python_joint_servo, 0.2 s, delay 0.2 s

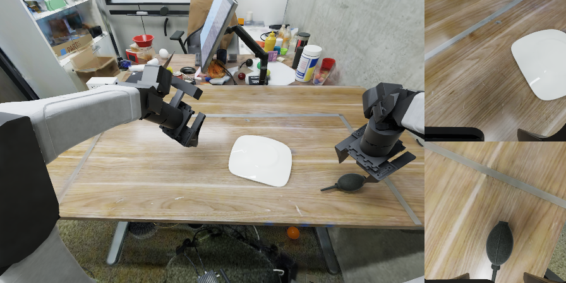R joints -13 95 72 -50 21 48, 321 -357 101, 19 -41 -89, -91 -42 0, 73. L joints -12 103 81 -30 20 23, 423 116 120, 48 -45 -75, -67 -74 1, 74. Camera 13 24 542, 69 2 -73, 2 -100 -1
right.servo_j([-0.229, 1.652, 1.262, -0.877, 0.365, 0.845])
right.gripper.move(0.073)
left.servo_j([-0.212, 1.805, 1.407, -0.526, 0.342, 0.395])
left.gripper.move(0.074)

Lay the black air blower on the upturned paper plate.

right.servo_j([-0.286, 1.730, 1.328, -0.968, 0.316, 0.955])
right.gripper.move(0.074)
